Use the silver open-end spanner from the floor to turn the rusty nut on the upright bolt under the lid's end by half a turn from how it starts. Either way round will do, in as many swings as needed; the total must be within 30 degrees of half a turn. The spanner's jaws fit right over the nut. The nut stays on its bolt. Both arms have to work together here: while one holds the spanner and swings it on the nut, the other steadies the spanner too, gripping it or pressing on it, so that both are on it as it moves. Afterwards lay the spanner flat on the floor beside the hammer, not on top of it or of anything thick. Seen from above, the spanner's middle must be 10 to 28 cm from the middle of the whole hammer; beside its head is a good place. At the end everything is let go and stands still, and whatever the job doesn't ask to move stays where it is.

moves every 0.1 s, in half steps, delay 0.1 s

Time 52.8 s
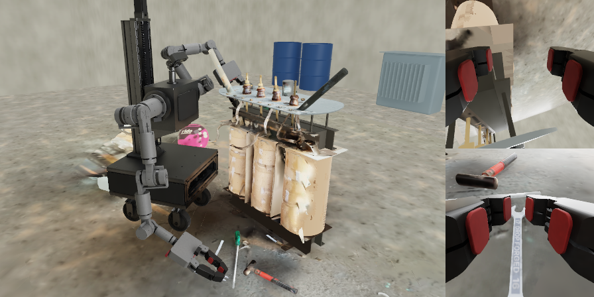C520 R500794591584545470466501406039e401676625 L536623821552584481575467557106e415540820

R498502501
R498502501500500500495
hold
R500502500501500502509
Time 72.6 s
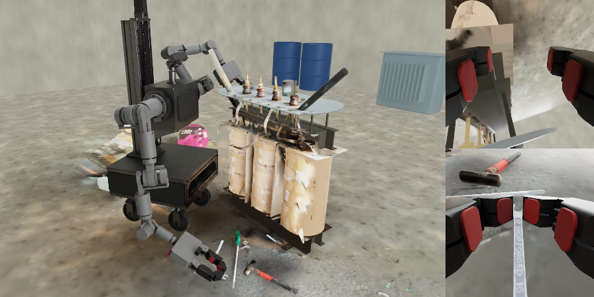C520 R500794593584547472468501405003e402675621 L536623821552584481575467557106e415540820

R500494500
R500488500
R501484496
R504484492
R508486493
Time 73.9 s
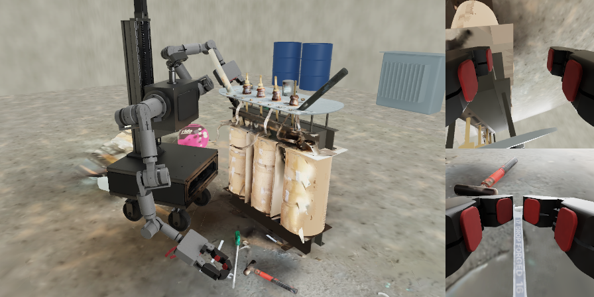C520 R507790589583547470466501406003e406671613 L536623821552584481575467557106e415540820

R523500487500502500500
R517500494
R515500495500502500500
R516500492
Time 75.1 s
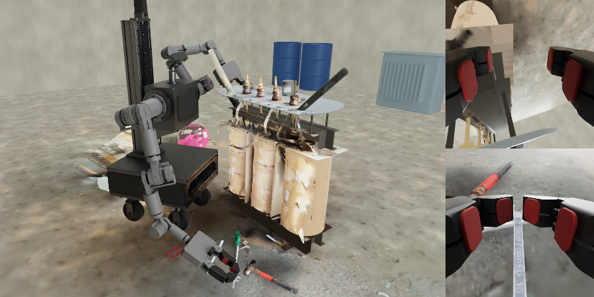C520 R516790584582547467462500407003e411671616 L536623821552584481575467557106e415540820

R508502497
R508500497
R506500498
R504500499501502502500
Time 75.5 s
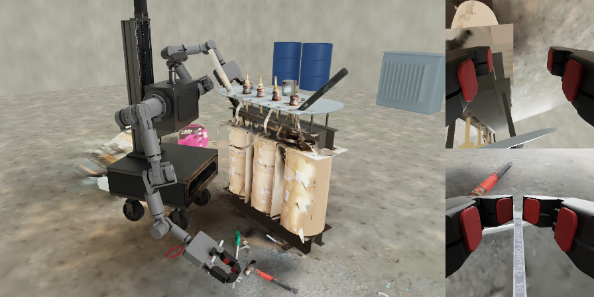C520 R518790584581547466461501408003e412671618 L536623821552584481575467557106e415540820

R502502499
R505500496
R505500496
R504502499
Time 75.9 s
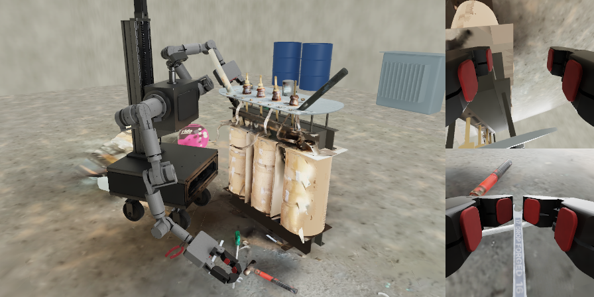C520 R518790583581548466461500408003e412671617 L536623821552584481575467557106e415540820

R504502499
R504502499
R506502498
R504502499
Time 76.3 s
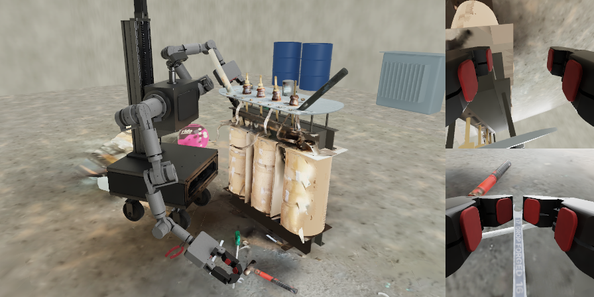C520 R520790582581548466461500408003e413671618 L536623821552584481575467557106e415540820

R502500499
R502502499
hold
hold
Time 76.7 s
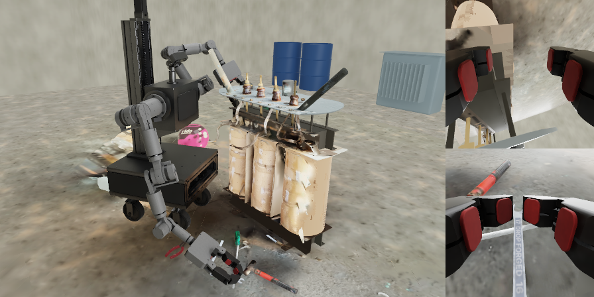C520 R520791582581548466461500408003e413671620 L536623821552584481575467557106e415540820

hold
hold
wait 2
R500504500
R501506502
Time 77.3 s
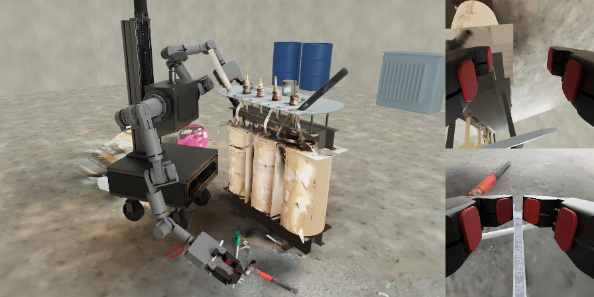C520 R520791582581548466461500408003e413672620 L536623821552584481575467557106e415540820

R501504502
hold
hold
hold
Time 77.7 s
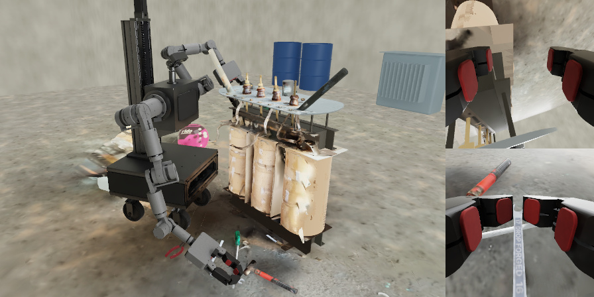C520 R520792582581548466461500408003e414672623 L536623821552584481575467557106e415540820

hold
R500500500500502500540
R500500500500502500540
R501500502500500500514
hold
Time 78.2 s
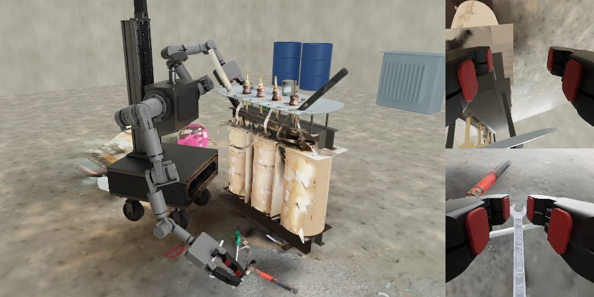C520 R520792582581548465460500408045e414672623 L536623821552584481575467557106e415540820

hold
R500500500500500500505
hold
hold
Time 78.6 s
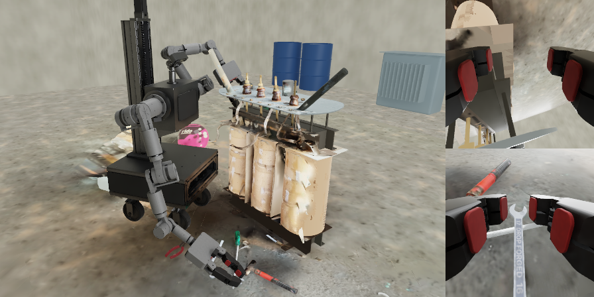C520 R520792582581548465460500408045e414672623 L536623821552584481575467557106e415540820

hold
R500500500500500500505
hold
hold
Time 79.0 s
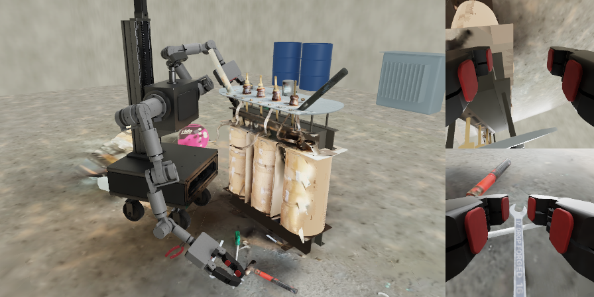C520 R520792582581548465460500408042e414672623 L536623821552584481575467557106e415540820

R500500500500500500508
hold
hold
R500500500500500500508
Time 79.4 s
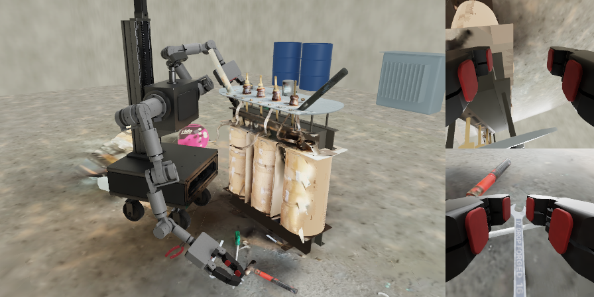C520 R520792582581548465460500408044e414672623 L536623821552584481575467557106e415540820

hold
hold
R500500500500500500508
hold
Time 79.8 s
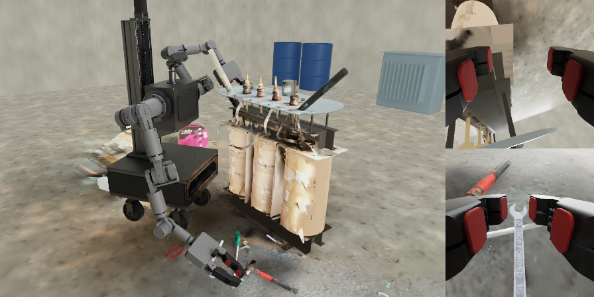C520 R520792582581548465460500408049e414672623 L536623821552584481575467557106e415540820

hold
R500500500500500500506
hold
hold
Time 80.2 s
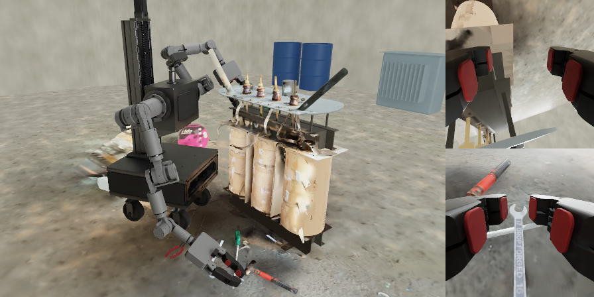C520 R520792582581548465460500408044e414672623 L536623821552584481575467557106e415540820

hold
hold
hold
hold
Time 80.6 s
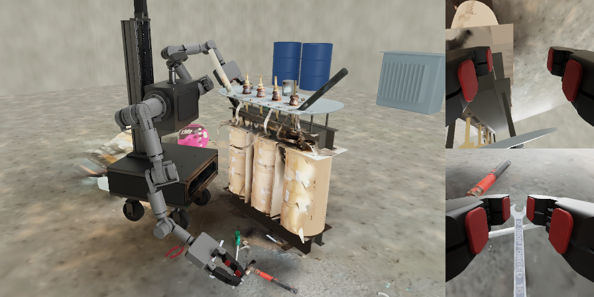C520 R520792582581548465460500408043e414672623 L536623821552584481575467557106e415540820

hold
hold
hold
R500500500500500500505
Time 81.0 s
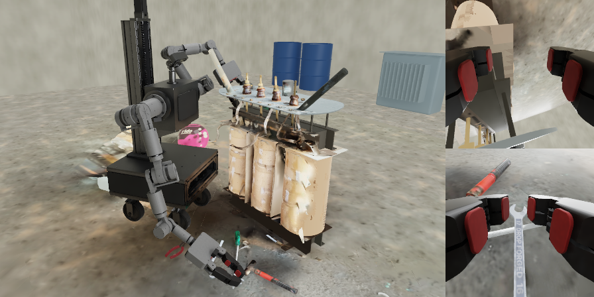C520 R520792582581548465460500408047e414672623 L536623821552584481575467557106e415540820

hold
hold
R500500500500500500508
hold
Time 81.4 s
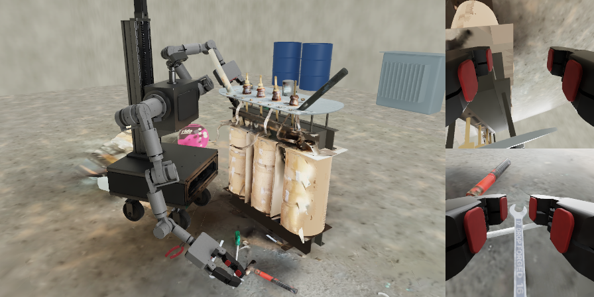C520 R520792582581548465460500408048e414672623 L536623821552584481575467557106e415540820

hold
R500500500500500500508
hold
hold
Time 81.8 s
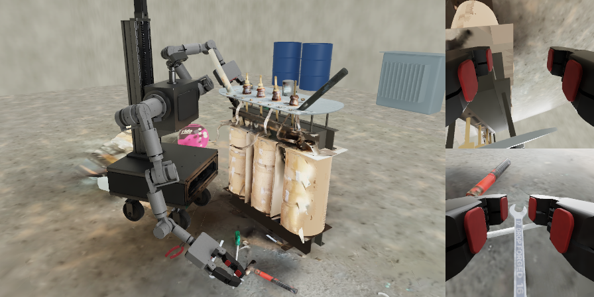C520 R520792582581548465460500408042e414672623 L536623821552584481575467557106e415540820

R500500500500500500507
hold
hold
R501500502500500500506
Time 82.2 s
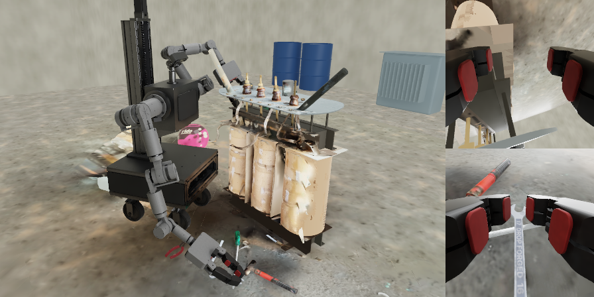C520 R520792582581548465460500408043e414672623 L536623821552584481575467557106e415540820

hold
hold
hold
hold
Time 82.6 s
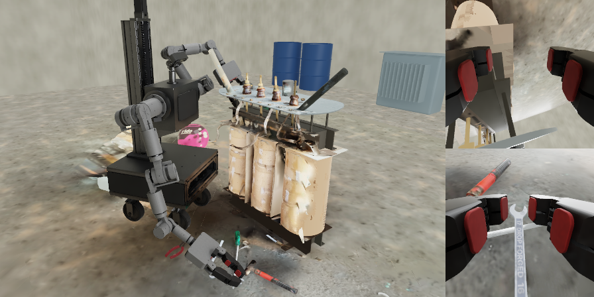C520 R520792582581548465460500408048e414672623 L536623821552584481575467557106e415540820

hold
hold
hold
hold
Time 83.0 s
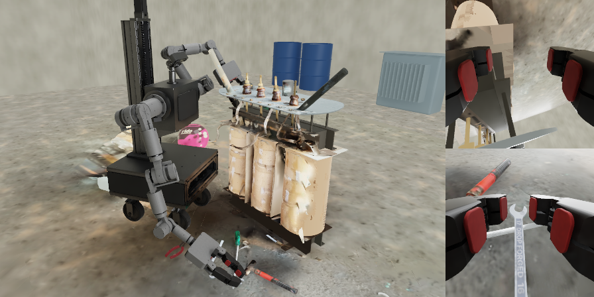C520 R520792582580548465460500408046e413672622 L536623821552584481575467557106e415540820

R487490505
R474482510
R469480503
R474484503
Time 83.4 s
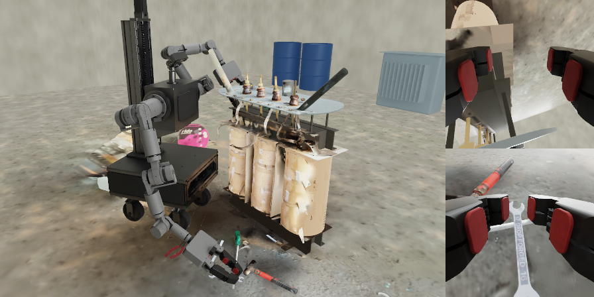C520 R516790585581549466461500408043e411671616 L536623821552584481575467557106e415540820

R479488506499500498506
R479496506
R477502508
R479502508500498500507
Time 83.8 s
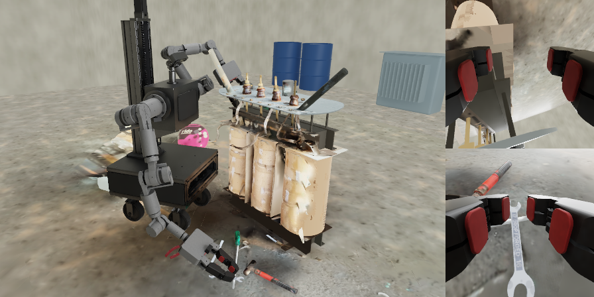C520 R512788586581548466461500408045e408670612 L536623821552584481575467557106e415540820

R483502506
R485504505
R485504505499500498508
R485502505
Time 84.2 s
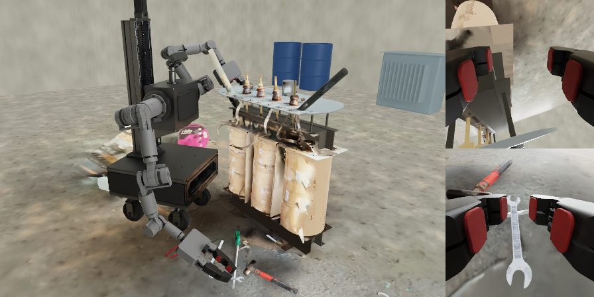C520 R508789587581548466461500408048e406670612 L536623821552584481575467557106e415540820

R488502507
R491502505500498500508
R491502503
R492502503
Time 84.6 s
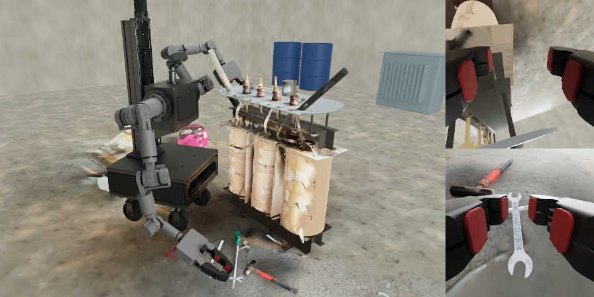C520 R506789589582547467462500407042e405671613 L536623821552584481575467557106e415540820

R492502503500500500509
R493502505
R492500503
R494500502502500499508
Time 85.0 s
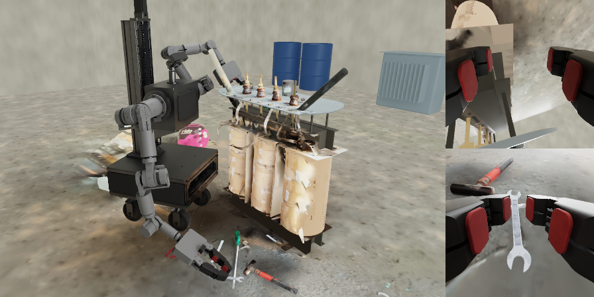C520 R504790589582547467462500407044e404671613 L536623821552584481575467557106e415540820

R496500501
R494502502
R494502502500498500507
R496502501
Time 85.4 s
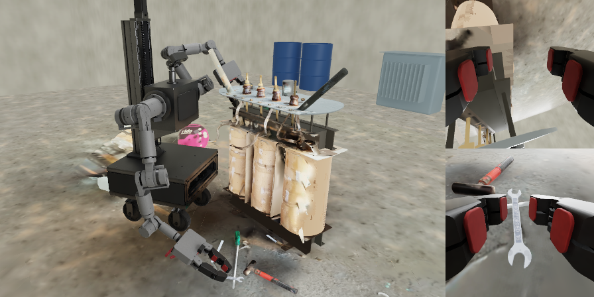C520 R503790590582547467463501407049e403671613 L536623821552584481575467557106e415540820

R496500501
R494500502499500498507
R494500502
R496502506
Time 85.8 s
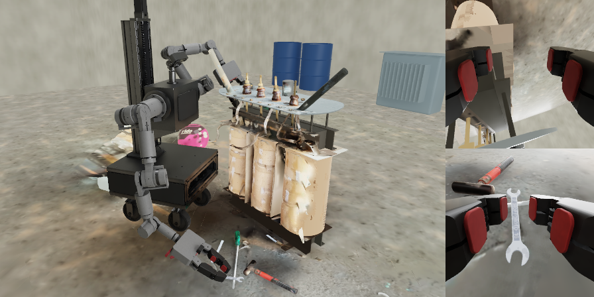C520 R502790589582547468463500407044e403672614 L536623821552584481575467557106e415540820

R497502503500500500505
R496500501
R496500501
R498500501500500500505
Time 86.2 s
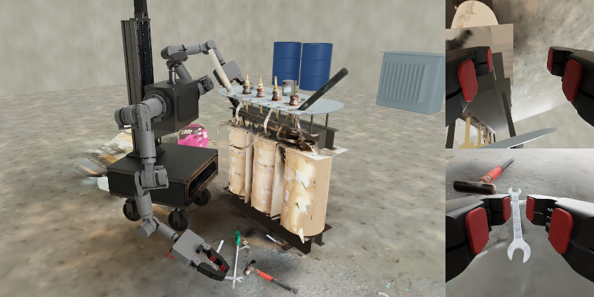C520 R502790590582546468463501407043e402672615 L536623821552584481575467557106e415540820

hold
hold
hold
hold
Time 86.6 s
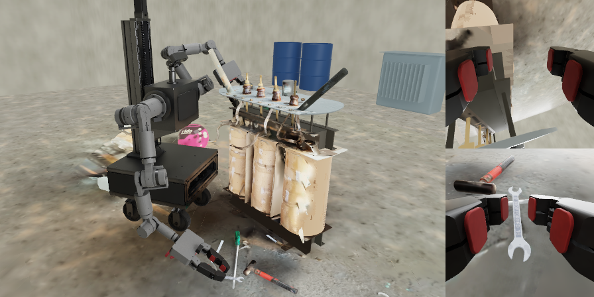C520 R501790590582546468463501407048e402672615 L536623821552584481575467557106e415540820

hold
hold
hold
hold
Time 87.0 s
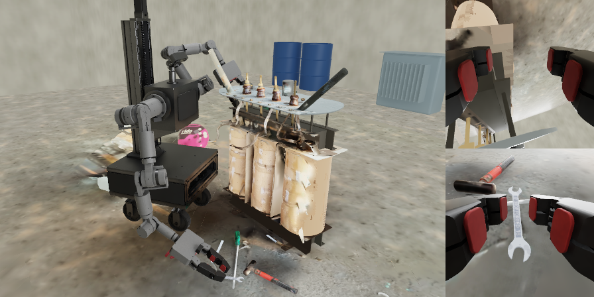C520 R501790590582546468463501407045e402672615 L536623821552584481575467557106e415540820

hold
hold
hold
hold
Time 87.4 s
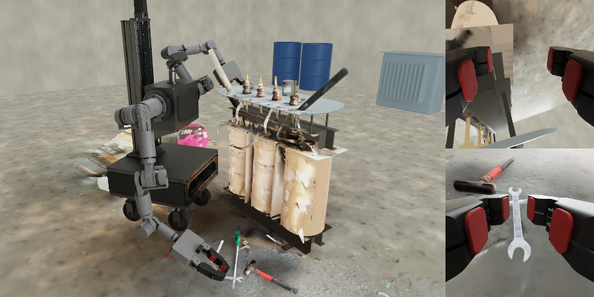C520 R501790590582546468463501407042e402672615 L536623821552584481575467557106e415540820

R500500500500500500507
hold
hold
R498500501500500500507
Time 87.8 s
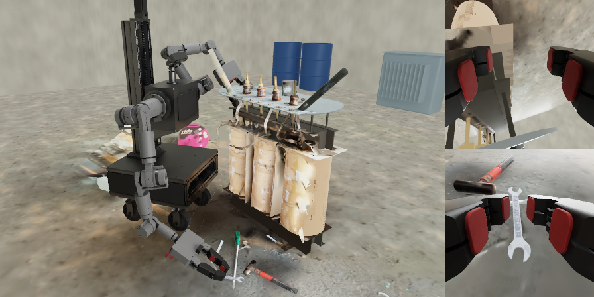C520 R501790590582546468463501407045e402672615 L536623821552584481575467557106e415540820

hold
hold
R500500500500500500507
hold
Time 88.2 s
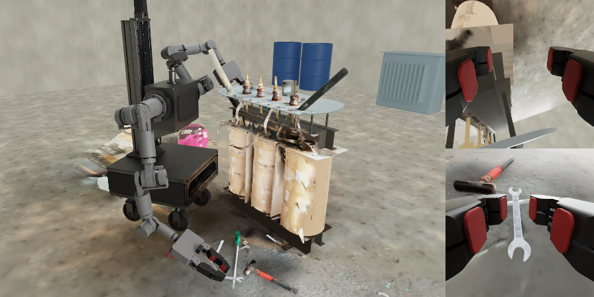C520 R501790590582546468463500407048e402672615 L536623821552584481575467557106e415540820

hold
R500500500500500500509
hold
hold
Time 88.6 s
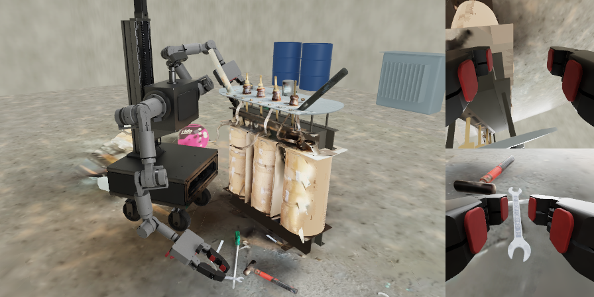C520 R501790590582546468463500407042e402672615 L536623821552584481575467557106e415540820

R500500500500500500509
hold
hold
R499500498500500500507
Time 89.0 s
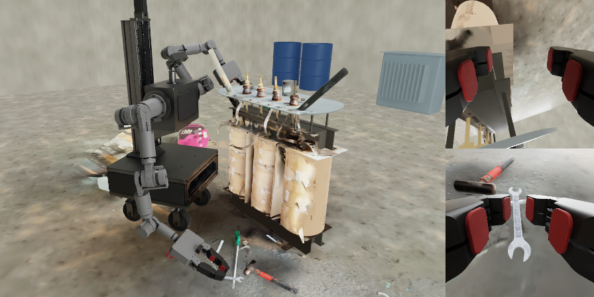C520 R501790590582546468463500407044e402672615 L536623821552584481575467557106e415540820

hold
hold
R500500500500500500506
hold
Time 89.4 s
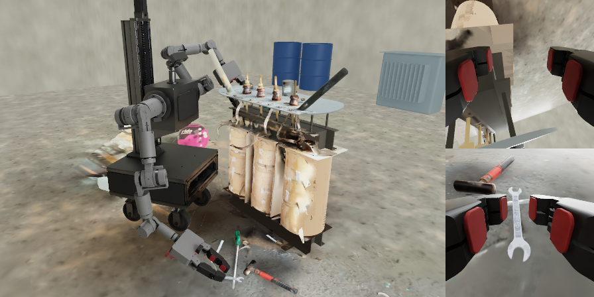C520 R501790590582546468463500407049e402672615 L536623821552584481575467557106e415540820

hold
R500500500500500500506
hold
hold
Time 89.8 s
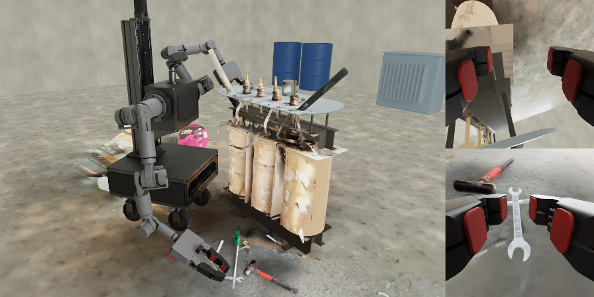C520 R501790590582546468463500407044e402672615 L536623821552584481575467557106e415540820

R500502500500500500505
hold
hold
hold
